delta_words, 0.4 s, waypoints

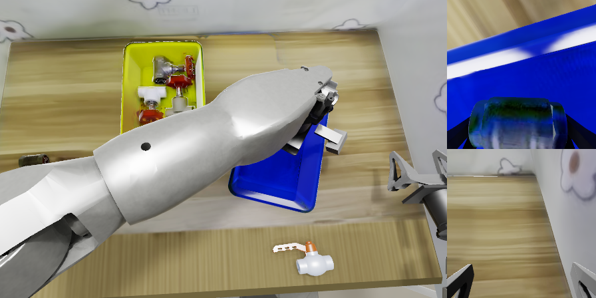R 427 498 115, -2 39 92, 100 -1 3, 89. L 184 570 184, 13 99 0, -50 6 -86, 69. Camera 605, 5 97 25, 100 -5 0

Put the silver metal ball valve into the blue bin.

L right 2 down 7 near 1 tipaway 0 open 21
